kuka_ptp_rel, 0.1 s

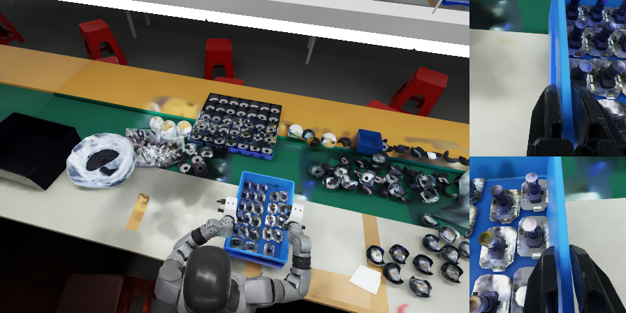R joints -20 -48 -20 -8 72 65 -27, 342 -303 139, 80 -11 -60, -19 -98 -7, 11. L joints -58 8 -41 -1 -83 40 77, 351 -53 143, 79 -20 -57, -19 -98 7, 11. Camera -130 -46 1120, 62 0 -79, 5 -100 3

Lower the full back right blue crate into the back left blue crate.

R: PTP_REL {A1 0.12, A2 0.11, A3 0.27, A4 0.14, A5 -0.45, A6 -0.41, A7 0.36}
R: GRIP(0.0)
L: PTP_REL {A1 0.12, A2 0.02, A3 -0.16, A4 0.16, A5 0.30, A6 -0.19, A7 -0.34}
L: GRIP(0.0)
